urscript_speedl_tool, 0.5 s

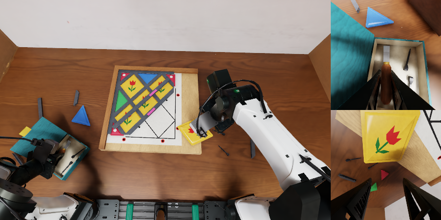R 184 614 262, 2 98 21, -58 -16 80, 64. L -404 721 148, 26 77 59, 90 3 -44, 18. Camera 751, 1 90 43, 100 -2 0

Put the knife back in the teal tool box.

speedl(in_tool([0.000, 0.000, 0.000, 0.00, 0.00, 0.00]), a=5) # right
rq_move(74) # right
speedl(in_tool([-0.002, 0.001, 0.002, 0.00, 0.00, 0.00]), a=5) # left
rq_move(255) # left
